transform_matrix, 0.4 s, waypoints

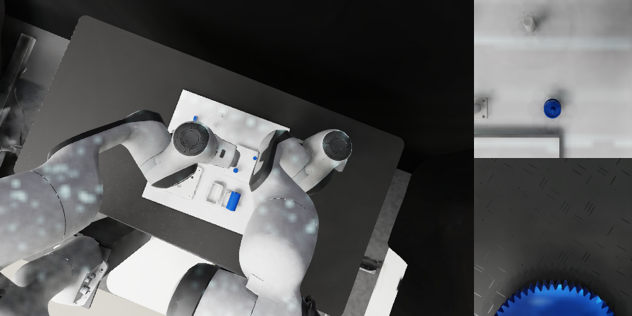R 577 -321 25, -1 0 -100, 0 -100 0, 32. L 473 -24 95, 0 0 -100, 1 -100 0, 38. Camera 448 -132 910, 4 2 -100, 35 -94 0
right matrix: 1.000 0.003 -0.005 0.577 0.003 -1.000 -0.001 -0.321 -0.005 0.001 -1.000 0.025; gripper: 0.032
left matrix: 1.000 0.008 -0.002 0.473 0.008 -1.000 -0.003 -0.024 -0.002 0.003 -1.000 0.095; gripper: 0.038

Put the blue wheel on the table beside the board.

right matrix: 1.000 0.003 -0.005 0.573 0.003 -1.000 0.000 -0.320 -0.005 0.000 -1.000 0.021; gripper: 0.000
left matrix: 1.000 0.006 -0.001 0.473 0.006 -1.000 -0.002 -0.024 -0.001 0.002 -1.000 0.095
